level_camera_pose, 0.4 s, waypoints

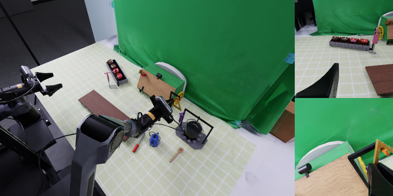R 115 561 473, 70 6 71, 59 50 -63, 5. L -461 531 583, 71 19 67, 68 3 -73, 100. Camera 698, 0 75 66, 100 0 0
R529640368570506571559550437005 L385633396571519567568503427100

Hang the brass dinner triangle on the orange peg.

R529640368570506571559550437020
